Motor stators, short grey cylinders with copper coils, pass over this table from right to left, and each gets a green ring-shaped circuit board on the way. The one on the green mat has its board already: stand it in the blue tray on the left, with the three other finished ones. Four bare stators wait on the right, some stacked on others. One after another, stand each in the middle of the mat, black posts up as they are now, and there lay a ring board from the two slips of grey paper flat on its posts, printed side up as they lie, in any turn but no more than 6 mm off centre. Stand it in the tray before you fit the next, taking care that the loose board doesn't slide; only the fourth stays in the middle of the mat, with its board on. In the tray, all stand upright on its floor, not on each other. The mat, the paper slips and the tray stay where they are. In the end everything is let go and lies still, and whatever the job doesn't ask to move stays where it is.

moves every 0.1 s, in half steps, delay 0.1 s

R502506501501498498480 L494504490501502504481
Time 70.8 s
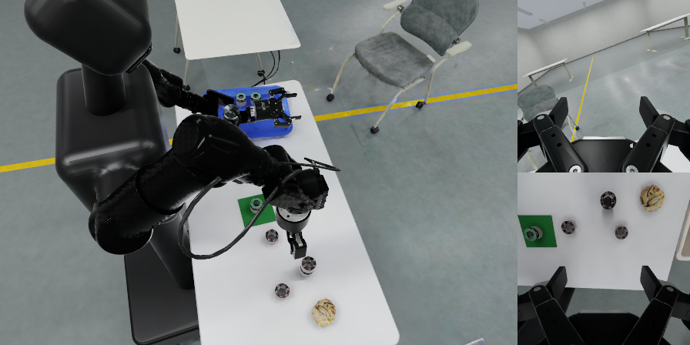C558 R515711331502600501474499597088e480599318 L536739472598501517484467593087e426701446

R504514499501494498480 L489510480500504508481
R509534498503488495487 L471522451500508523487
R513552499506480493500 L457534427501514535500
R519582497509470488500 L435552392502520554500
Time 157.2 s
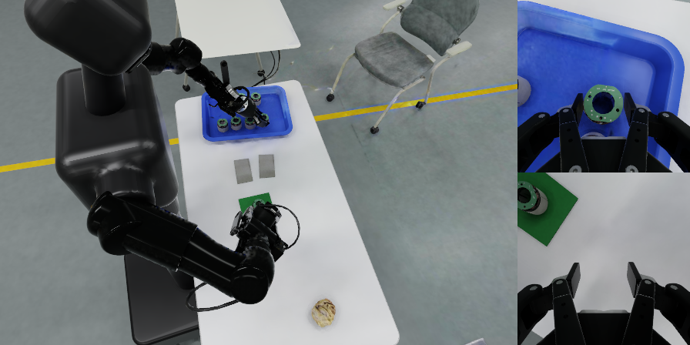C558 R505762349516597520422500563060e493659291 L502785493555580526458500591061e437681465

hold
hold
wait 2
L499486502
L499472502
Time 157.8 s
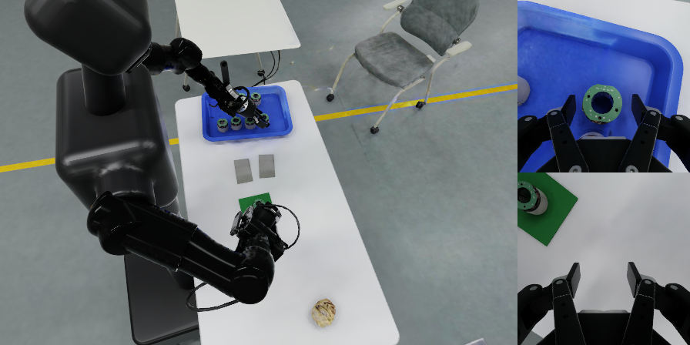C558 R505762349516597520422500563060e493659291 L502785493555580525458500591071e437681466

L499450502
L503430505
L494412509
L487400511
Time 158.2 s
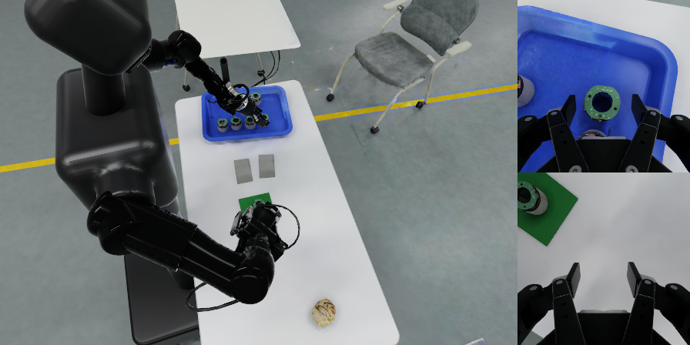C558 R505762349516597520422500563060e493659291 L501781493555580525458500591071e436676469

L456410526
L426422536
L417444540
L415458540
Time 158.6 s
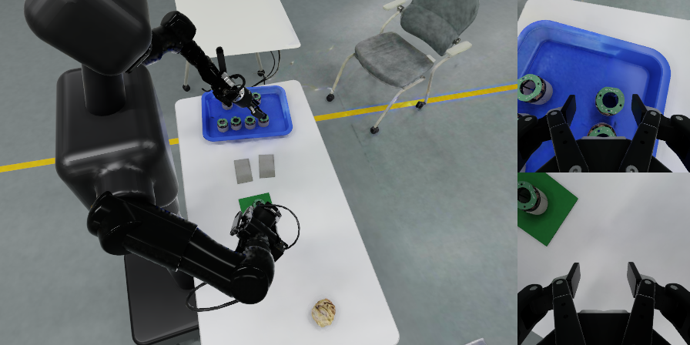C558 R505762349516597520422500563060e493659291 L497771495555580525458500591071e432667476

L432472532e441466534
L446480525e452476525
L462488517
L477492510
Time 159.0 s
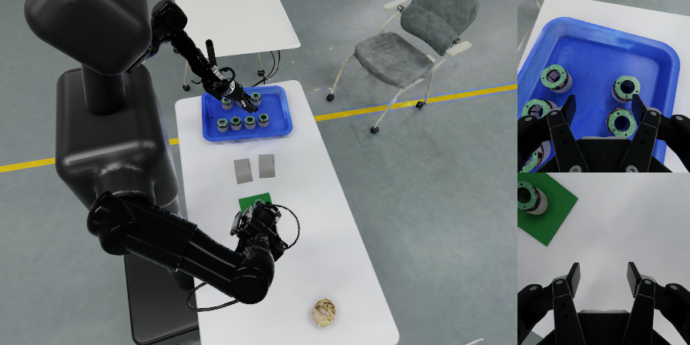C558 R505762349516597520422500563060e493659291 L488768499555580526458500591071e426662480

L486494507
L491496504
L495496503
L498498501
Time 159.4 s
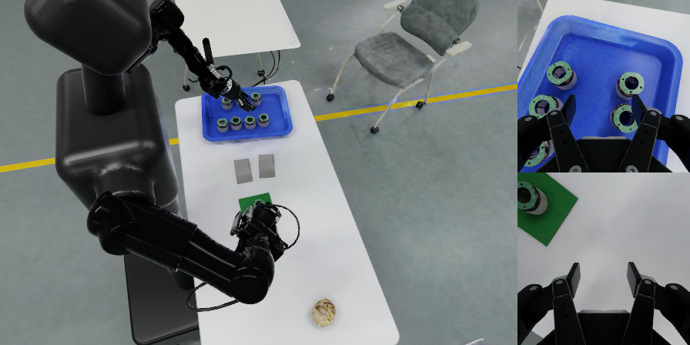C558 R505762349516597520422500563060e493659291 L487767500555580526458500591071e424661481

hold
hold
hold
hold
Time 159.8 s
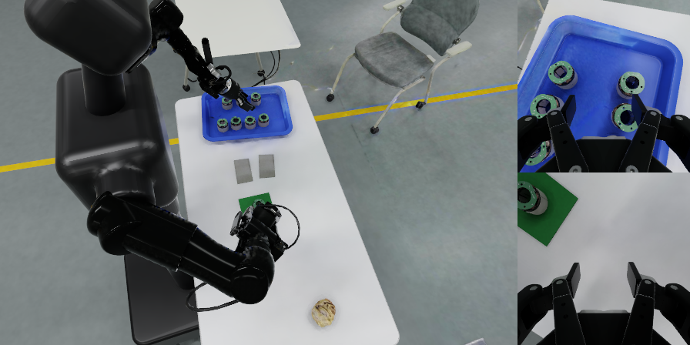C558 R505762349516597520422500563060e493659291 L487767500555580526458500591071e424661481

hold
hold
hold
hold
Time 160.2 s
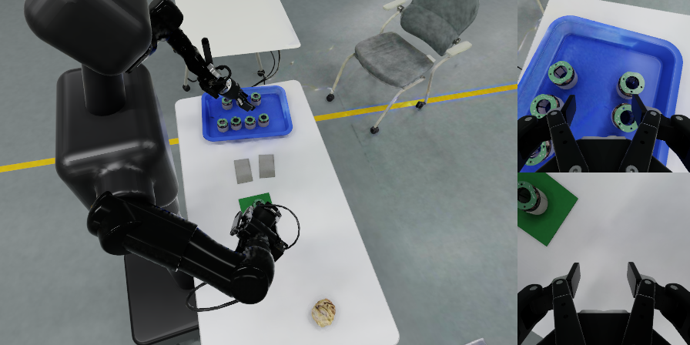C558 R505762349516597520422500563060e493659291 L487767500555580526458500591071e424661481

hold
hold
hold
hold
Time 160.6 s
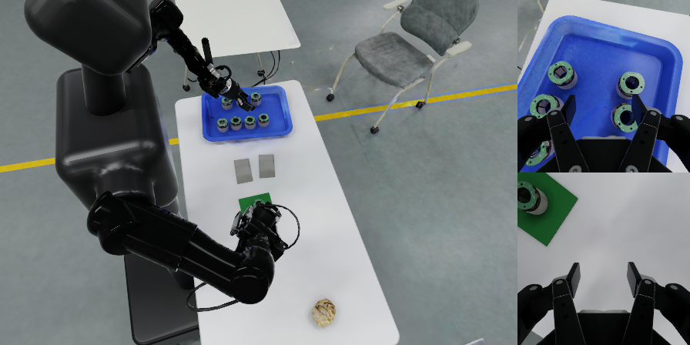C558 R505762349516597520422500563060e493659291 L487767500555580526458500591071e424661481

hold
hold
hold
hold
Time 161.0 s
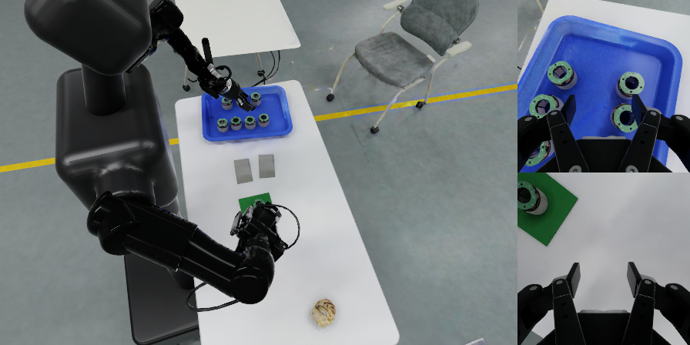C558 R505762349516597520422500563060e493659291 L487767500555580526458500591071e424661481

done
